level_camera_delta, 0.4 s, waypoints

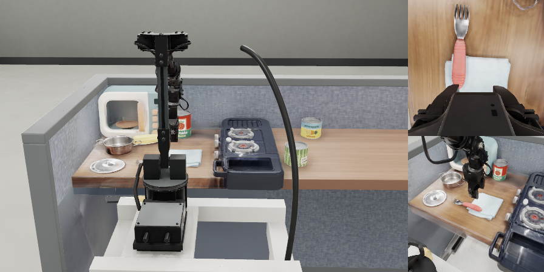R -85 446 1202, -2 99 14, -3 -14 99, 38. Camera 530, 0 35 94, 100 0 0

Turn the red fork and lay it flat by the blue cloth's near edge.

done
